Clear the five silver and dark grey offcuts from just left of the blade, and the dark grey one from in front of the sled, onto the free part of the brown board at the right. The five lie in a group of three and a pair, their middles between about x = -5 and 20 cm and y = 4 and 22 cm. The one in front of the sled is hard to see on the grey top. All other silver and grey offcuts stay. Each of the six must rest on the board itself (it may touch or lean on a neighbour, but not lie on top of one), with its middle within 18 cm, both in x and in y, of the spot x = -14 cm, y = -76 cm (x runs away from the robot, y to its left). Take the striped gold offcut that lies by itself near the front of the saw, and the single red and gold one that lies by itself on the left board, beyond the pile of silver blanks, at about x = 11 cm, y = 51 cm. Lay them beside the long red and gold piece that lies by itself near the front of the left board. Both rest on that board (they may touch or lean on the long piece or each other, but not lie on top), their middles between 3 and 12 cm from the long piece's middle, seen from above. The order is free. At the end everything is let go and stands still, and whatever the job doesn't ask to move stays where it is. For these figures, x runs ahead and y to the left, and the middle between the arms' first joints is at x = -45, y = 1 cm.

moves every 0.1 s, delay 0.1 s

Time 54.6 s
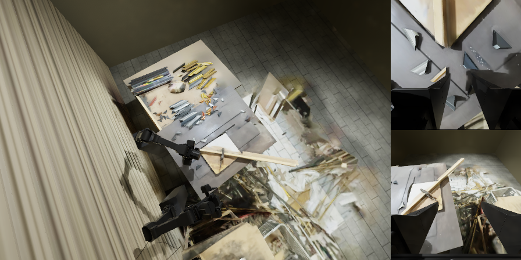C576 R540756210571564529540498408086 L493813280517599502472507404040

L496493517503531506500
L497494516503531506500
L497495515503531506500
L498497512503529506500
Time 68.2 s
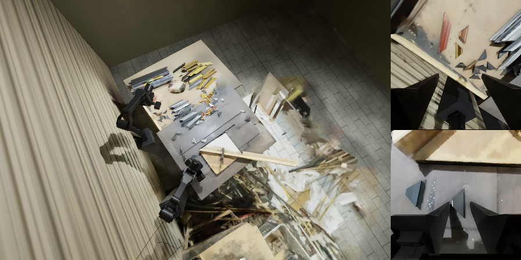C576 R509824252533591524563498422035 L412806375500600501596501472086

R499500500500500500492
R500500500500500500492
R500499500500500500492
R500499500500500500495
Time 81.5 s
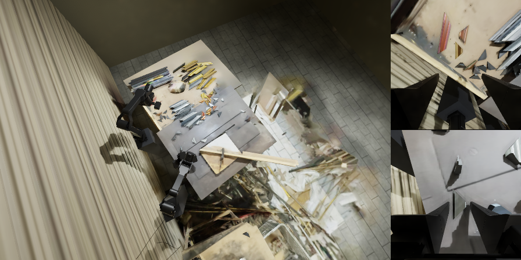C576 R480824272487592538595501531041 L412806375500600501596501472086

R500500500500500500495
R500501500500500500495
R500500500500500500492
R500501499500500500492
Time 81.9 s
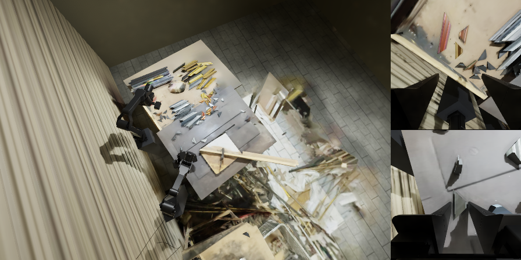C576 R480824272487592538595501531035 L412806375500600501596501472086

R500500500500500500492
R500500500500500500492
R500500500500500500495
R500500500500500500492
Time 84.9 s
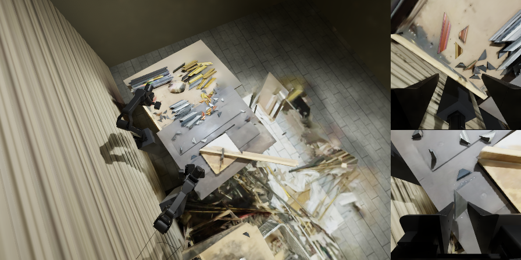C576 R500806244502592540600501493023 L412806375500600501596501472086

R541500443500528500500
R541500443500530500500
R540500443500531500500
R540500443500531500500
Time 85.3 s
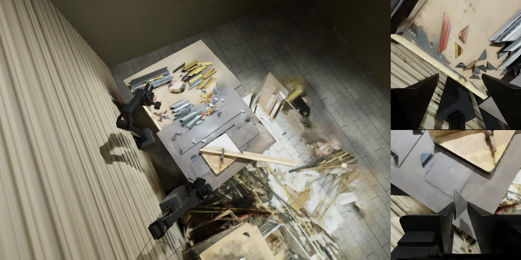C576 R516806220518592536588501453023 L412806375500600501596501472086

R541500442500530500500
R541499443500530500500
R540500443500529500500
R540499443500528500500
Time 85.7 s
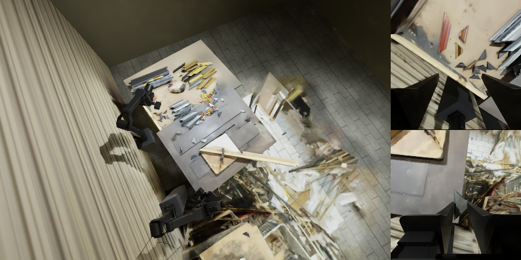C576 R532806197531592525561501421023 L412806375500600501596501472086

R540499443500526500500
R540499443500525500500
R540499443500524499500
R540499442500523499500
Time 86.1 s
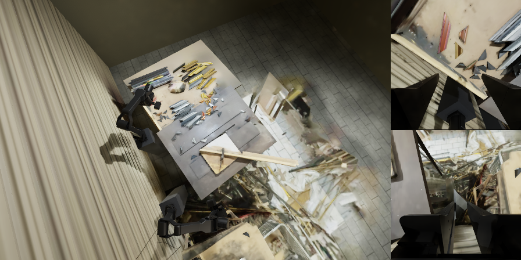C576 R548806173538592513530501405023 L412806375500600501596501472086

R540500443500520499500
R540499443500519500500
R540505444501517500500
R539510445501517500500
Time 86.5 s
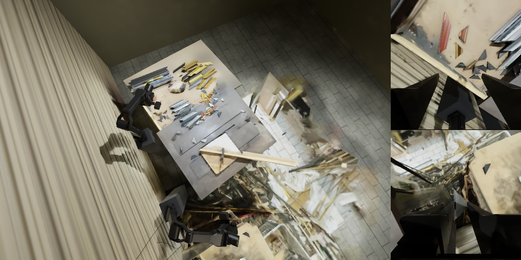C576 R564807150541591502503501400023 L412806375500600501596501472086

R539521449500515499500
R539527452500513499500
R537536456500511500500
R534543459500511500500
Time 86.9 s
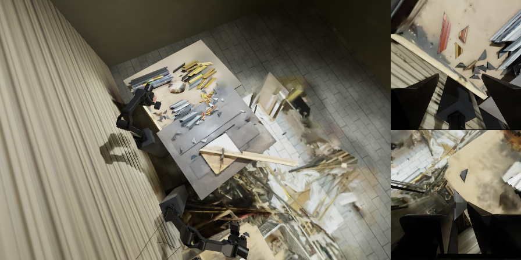C576 R579818130541591495484502401023 L412806375500600501596501472086

R529542468500509499500
R524538475500507500500
R517528485500503500500
R510523491
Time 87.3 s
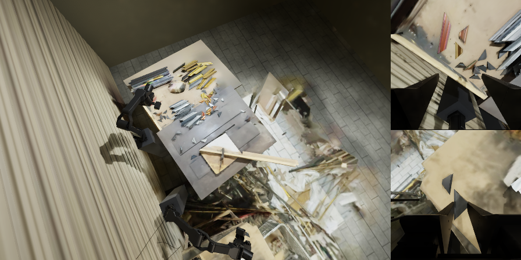C576 R588834120540591491474502403023 L412806375500600501596501472086

R506520497
R504518498
R502510499
R501503500
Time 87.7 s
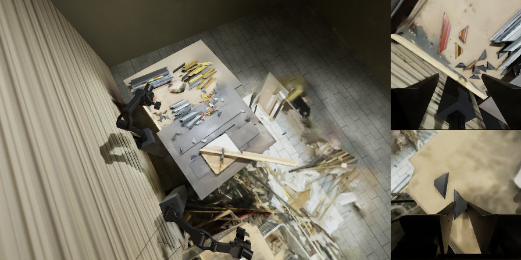C576 R589841119540591491474502403023 L412806375500600501596501472086

R500500501500501500515
R500500500500501500515
R500499500500500500509
hold
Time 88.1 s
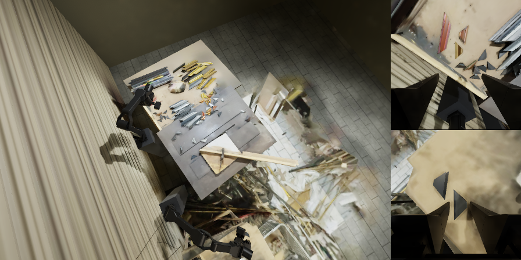C576 R589841119540591491474502404038 L412806375500600501596501472086

hold
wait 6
R496489502
R493478504
R486466514
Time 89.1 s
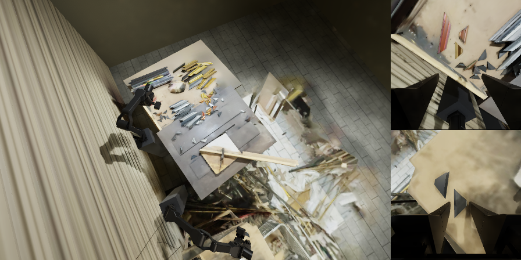C576 R588836119540591491474502404038 L412806375500600501596501472086

R479462523500501500500
R474459535500502500500
R471458540
R468462545
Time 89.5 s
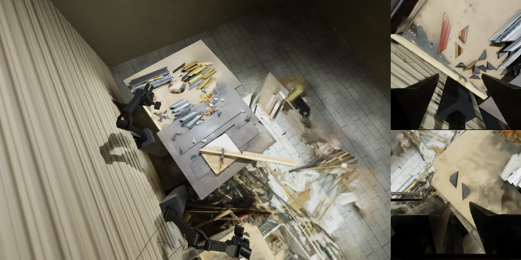C576 R579820132540591490472501404038 L412806375500600501596501472086

R467466547
R465475551501499501500
R465481554501497501500
R464490555500495501500
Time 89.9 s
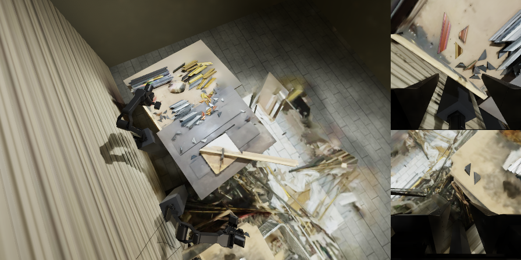C576 R566808152540591491474502403038 L412806375500600501596501472086

R464495556500494501500
R464499557500493500500
R465500558500492500500
R464501558500490500500
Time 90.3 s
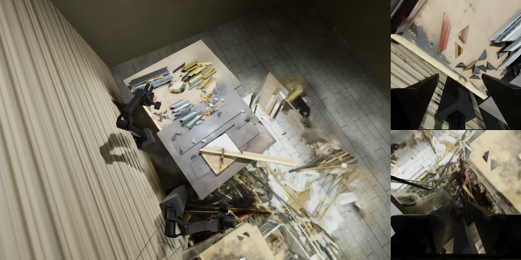C576 R552806175540591494484501401038 L412806375500600501596501472086

R464501558500489500500
R464500557500488500500
R464500558500487501500
R464500558500485501500
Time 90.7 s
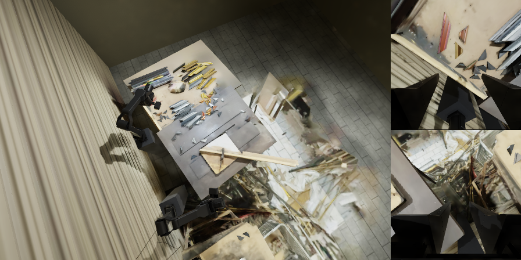C576 R538806199540591501501501400038 L412806375500600501596501472086

R463501558500485500500
R464500557500485500500
R463500558500484500500
R464499558500484500500
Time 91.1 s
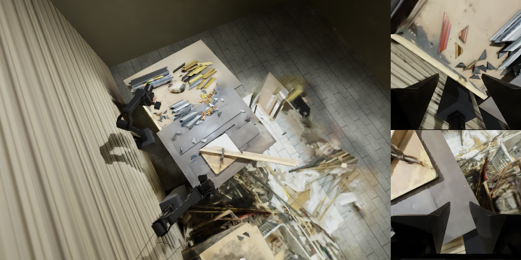C576 R524805223539591510523501403038 L412806375500600501596501472086

R464500558500485500500
R464500557500486500500
R464500558500486500500
R464500558500487500504
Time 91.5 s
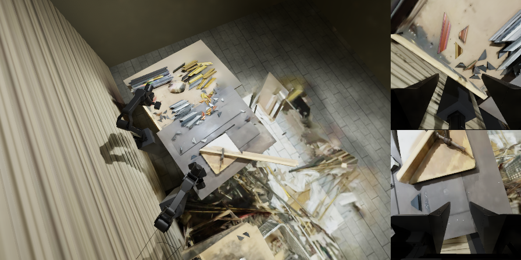C576 R509806247537591518543500410038 L412806375500600501596501472086

R464501558500488500500
R468506551500492500500
R473510545500496500500
R487515529
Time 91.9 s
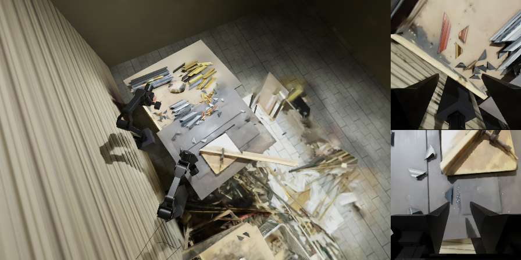C576 R496808268534591522554500416040 L412806375500600501596501472086

R498517516
R503512505
R501504501
hold
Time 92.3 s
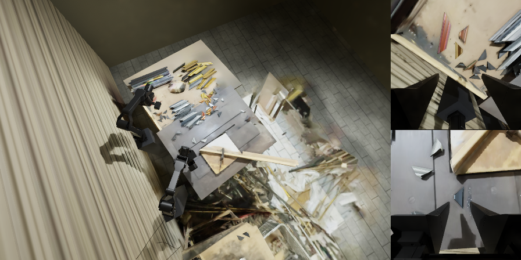C576 R496813272534591522554500416040 L412806375500600501596501472086

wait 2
R502508501502502500500
R505516501503504501500
R506517502502503501500
R505514502501502501500
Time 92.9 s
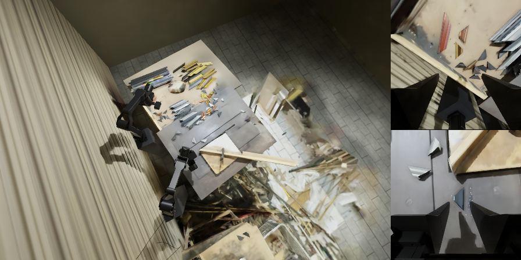C576 R497817272534591523551502414040 L412806375500600501596501472086

R504512503
R505512503
R505512503
R504512503
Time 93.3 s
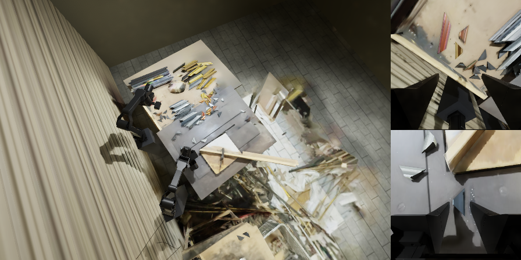C576 R499822273534591523550503413040 L412806375500600501596501472086

R501507502
R500502501
R500500501500500500495
R500501500500501500495
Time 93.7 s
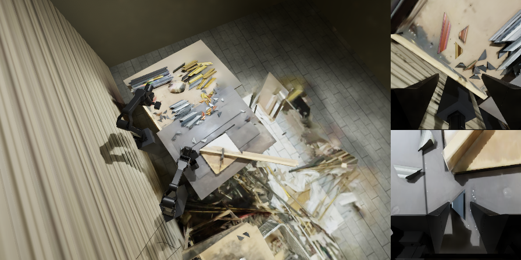C576 R500824273534591523550503413040 L412806375500600501596501472086

R500500501500500500492
R500500500500500500492
R500500500500500500492
R499500500500500500492
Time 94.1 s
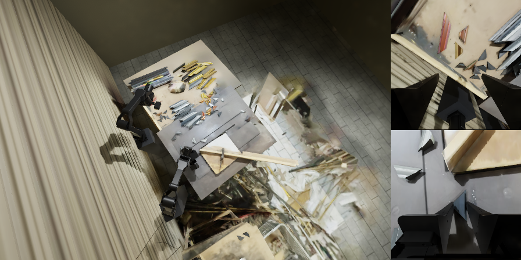C576 R500824273534591523550503413025 L412806375500600501596501472086

R500500500500500500495
R500500500500500500495
R499495499500500500492
R498490499500500500495
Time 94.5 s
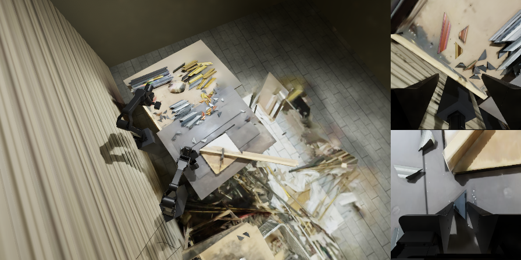C576 R499824273534591522550503413024 L412806375500600501596501472086

R498484498501500500495
R498480499501500500495
R498487499500500500506
R499495500
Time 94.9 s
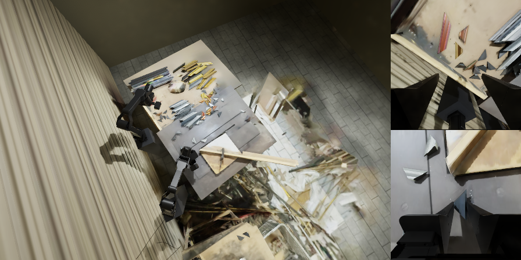C576 R498818273534591523550503414023 L412806375500600501596501472086

hold
hold
hold
R500489494
R500478488
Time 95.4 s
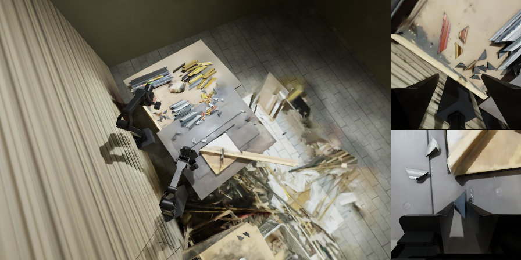C576 R498817272534591523550503414023 L412806375500600501596501472086

R508473470
R515474456
R524483445500503500500
R528492441499506500500
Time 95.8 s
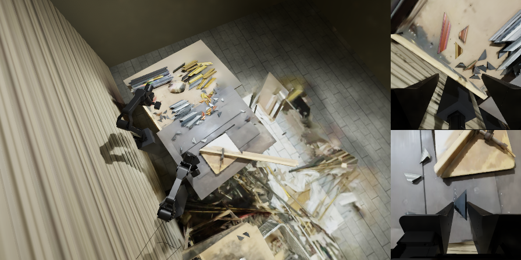C576 R504806257534591523549503413023 L412806375500600501596501472086

R530498439499510500500
R530499440500511499500
R531500440500512499500
R532500440500513500500
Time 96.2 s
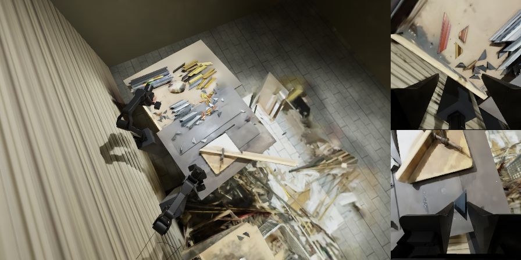C576 R516805232538591517535503406023 L412806375500600501596501472086

R532499439500513500500
R531500439500514500500
R531500439499514500500
R532499440499514499500
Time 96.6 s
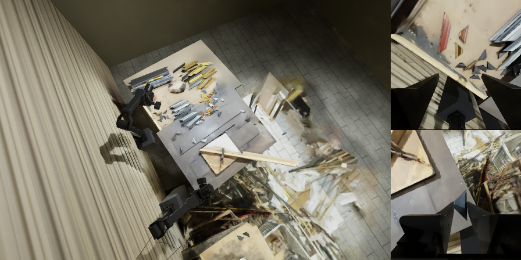C576 R529805207540591508515503401023 L412806375500600501596501472086

R531499440500514499500
R531500440500513500500
R531499440500512500500
R531498440500511499500
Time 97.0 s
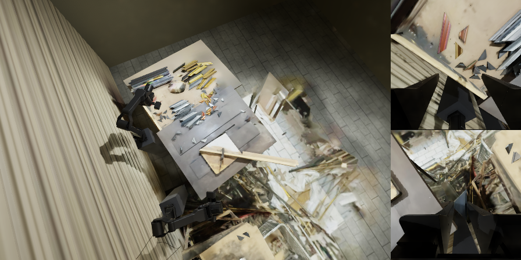C576 R541805182541591500496502400023 L412806375500600501596501472086

R531499440500510499500
R532499439500508500500
R532499439499507500500
R531500440499506500500
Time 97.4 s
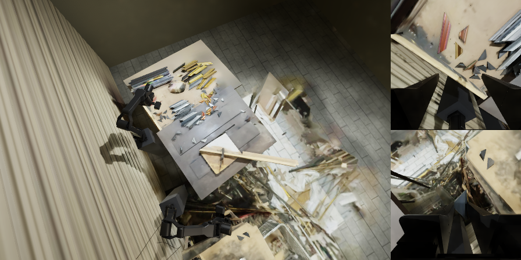C576 R553806157541591495484502401023 L412806375500600501596501472086

R531506442499503500500
R532511443500501499500
R531522446
R531529450500499499500
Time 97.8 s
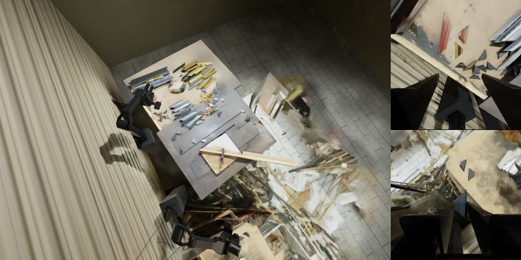C576 R565811134541591494480502402023 L412806375500600501596501472086

R529539456499496500500
R529543459499495500500
R524540468499495500500
R520535474500496500500
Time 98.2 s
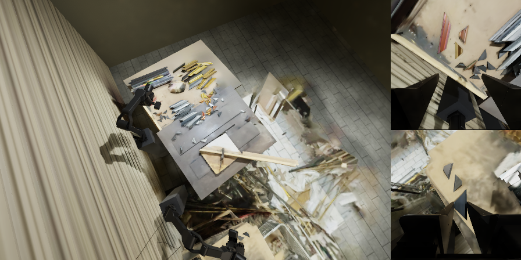C576 R575828118540591495486501401023 L412806375500600501596501472086

R514527485
R509523493
R505519496
R504517498
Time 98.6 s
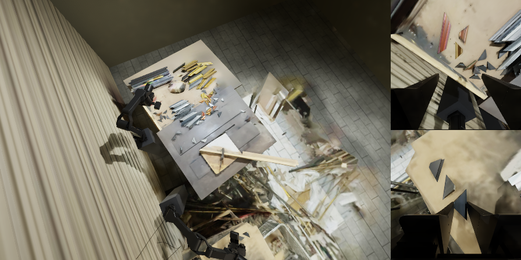C576 R579839114540591497488502401023 L412806375500600501596501472086

R503509499
R501503500
R501499500499500499515
R500500501500500500515
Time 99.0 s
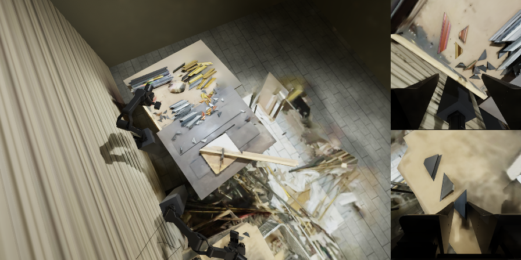C576 R580841114541591496488502401029 L412806375500600501596501472086

R501499500500500500509
hold
hold
hold
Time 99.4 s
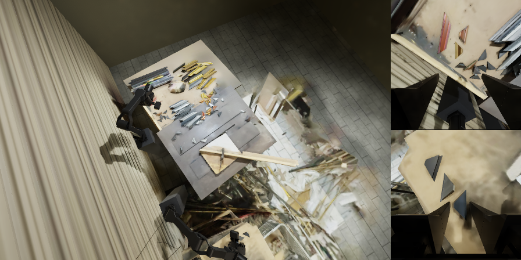C576 R580841114541591496488501401038 L412806375500600501596501472086

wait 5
R496489501
R492478503
R487466514500497500500
R484460525500495500500
R480458537500492500500
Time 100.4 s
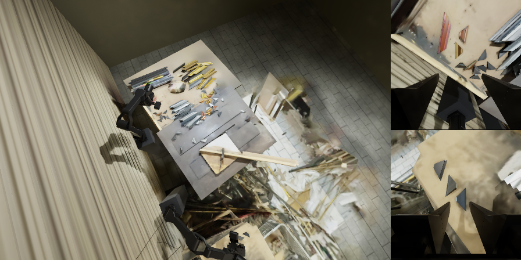C576 R576829119541591498491501400038 L412806375500600501596501472086

R477458543500490500500
R476461549499488500500
R475465552499487500500
R475474557500485500500
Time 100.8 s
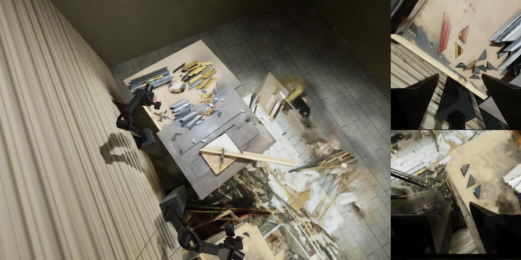C576 R567812138541591503507501400038 L412806375500600501596501472086

R474480559500484501500
R474489561500482501500
R474494563500481500500
R475499563500480500500
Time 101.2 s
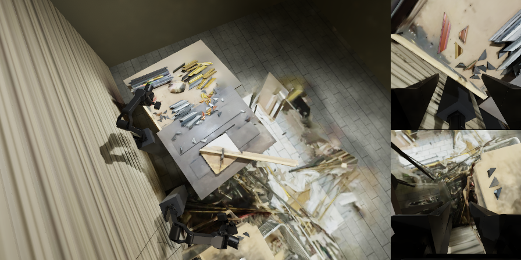C576 R557806162538591513531501405038 L412806375500600501596501472086

R475499563500479500500
R475500563499478500500
R474500563499477500500
R474500563500477500500
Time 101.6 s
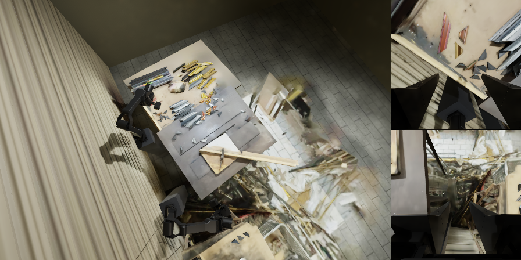C576 R547806188533592523558500418038 L412806375500600501596501472086

R474500563500476500500
R474500564500476499500
R475499564500475499500
R474499563500476500500
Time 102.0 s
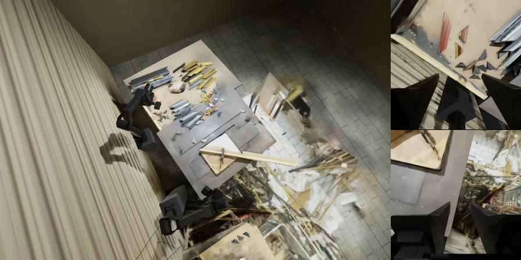C576 R537806214523591533582500442038 L412806375500600501596501472086

R475499563500476500500
R474499563500477499500
R474499563500478499500
R474499563500479499500
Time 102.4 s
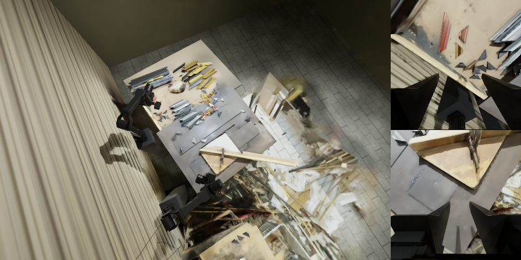C576 R527806240512591539596499472038 L412806375500600501596501472086

R474499562500479500500
R474499562500480500500
R474498562500481499500
R474499563500483499500
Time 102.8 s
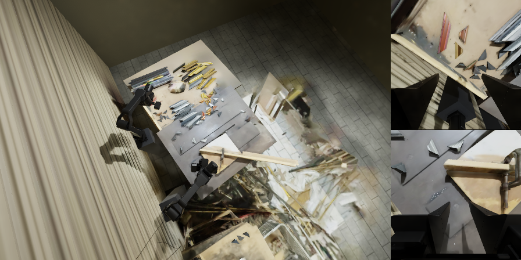C576 R517806265501592540600499499038 L412806375500600501596501472086

R474499562501484500500
R474500562501485500500
R475500561500486500500
R477505555500488499500
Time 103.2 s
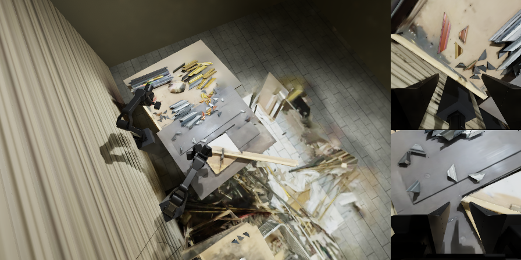C576 R506807290493591540598499521038 L412806375500600501596501472086

R480510548500489499500
R487516531500494500500
R494516517
R499510506
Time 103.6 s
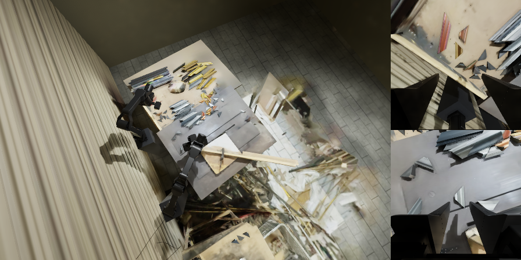C576 R501812304489591539595498531038 L412806375500600501596501472086

R500503502
hold
hold
hold
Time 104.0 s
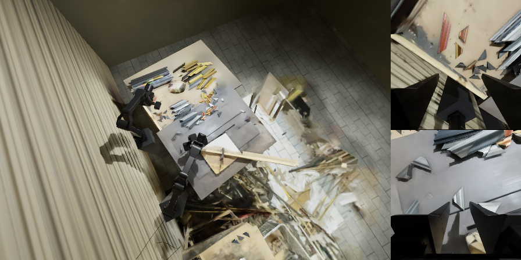C576 R501813304489591539595498530038 L412806375500600501596501472086

hold
R500507501500497499500
R499515502501495498500
R499518503500496498500
R499516504
R498512505
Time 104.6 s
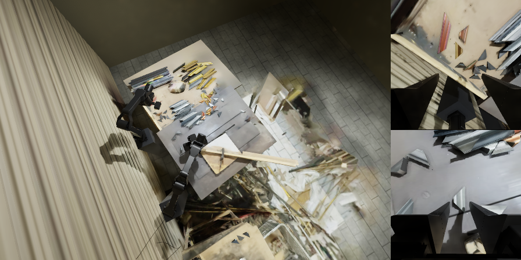C576 R500819305489592539594496535038 L412806375500600501596501472086

R498513505
R498512505
R500510505
R499506503
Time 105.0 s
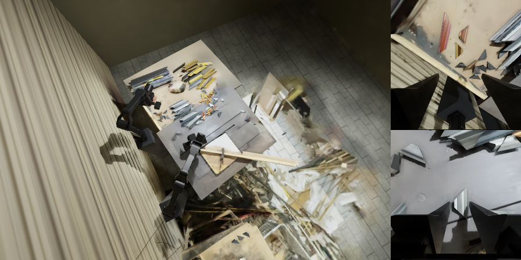C576 R500824307489592539594496535038 L412806375500600501596501472086

R500503501
R500501501500500500495
R501501500500500500495
R500501500500500500492
